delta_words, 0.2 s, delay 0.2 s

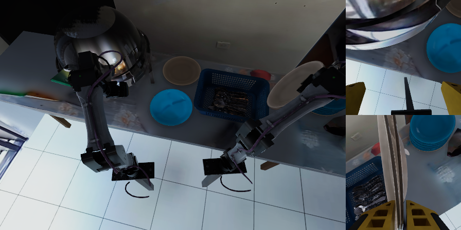R 508 566 403, 35 77 54, 71 15 -68, 9. L -269 624 449, 0 89 45, 100 -2 4, 93. Camera 934, -1 88 47, 100 2 0

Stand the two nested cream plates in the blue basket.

R left 44 down 16 away 44 tipnear 12 ccw 12 tipright 6 close 9 L right 0
